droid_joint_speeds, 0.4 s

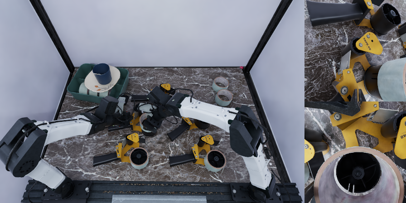R joints 56 125 104 -41 -9 -12, 293 50 96, 14 47 -87, 93 -36 -5, 85. L joints -37 92 46 1 10 -24, 319 140 83, 47 -54 -70, -36 -84 41, 2. Camera -121 12 860, 57 3 -82, 2 -100 -2

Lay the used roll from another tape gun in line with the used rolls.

[-0.12, -0.37, -0.47, 0.13, 0.11, 0.17, 0.28, 0.00, -0.13, 0.19, -0.33, 0.02, 0.01, 0.97]
